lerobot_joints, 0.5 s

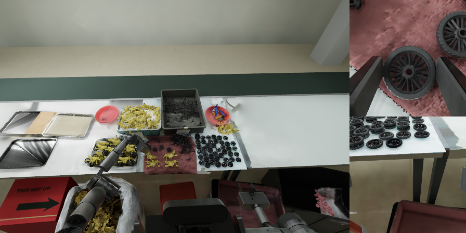R joints 60 -74 -76 -119 28 24 -6, 368 -422 77, 93 -1 -37, -3 -100 -3, 80. L joints -137 -87 130 -51 -45 60 31, 724 212 22, 31 -43 -84, -82 -58 0, 39. Camera -98 61 1214, 69 -4 -72, -5 -100 1
{"right_j1.pos": 60.5, "right_j2.pos": -74.0, "right_j3.pos": -76.3, "right_j4.pos": -118.6, "right_j5.pos": 27.9, "right_j6.pos": 23.7, "right_j7.pos": -6.1, "right_grip.pos": 100, "left_j1.pos": -136.6, "left_j2.pos": -87.3, "left_j3.pos": 129.7, "left_j4.pos": -50.9, "left_j5.pos": -45.3, "left_j6.pos": 60.5, "left_j7.pos": 31.3, "left_grip.pos": 49}

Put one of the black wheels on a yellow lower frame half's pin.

{"right_j1.pos": 60.5, "right_j2.pos": -74.0, "right_j3.pos": -76.3, "right_j4.pos": -118.6, "right_j5.pos": 27.9, "right_j6.pos": 23.7, "right_j7.pos": -6.1, "right_grip.pos": 100, "left_j1.pos": -130.5, "left_j2.pos": -87.5, "left_j3.pos": 136.0, "left_j4.pos": -73.1, "left_j5.pos": -32.8, "left_j6.pos": 69.1, "left_j7.pos": 7.6, "left_grip.pos": 43}
